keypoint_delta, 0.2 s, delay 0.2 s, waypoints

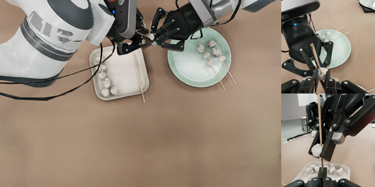R 52 761 274, -86 21 -47, -47 1 88, 2. L 52 712 276, 71 71 -3, -5 1 -100, 16. Camera 858, 5 98 19, 100 -5 0

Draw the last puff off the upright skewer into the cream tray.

R500499501499502503504502495 L501472501498501508498502487
